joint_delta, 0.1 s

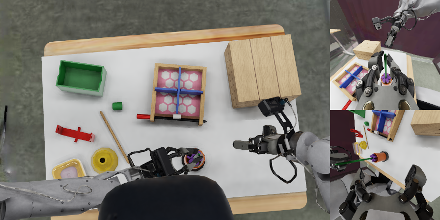R joints -111 -43 102 -117 -8 -4 64, 288 -242 180, 26 64 -72, 22 -77 -60, 117. L joints 37 -55 20 -104 46 18 31, 250 -97 242, 33 -94 0, -94 -33 -1, 8. Camera 186 -9 1345, 17 -1 -99, -8 -100 0

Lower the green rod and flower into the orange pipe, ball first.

R500500500500500500500501 L506491502516500497508492
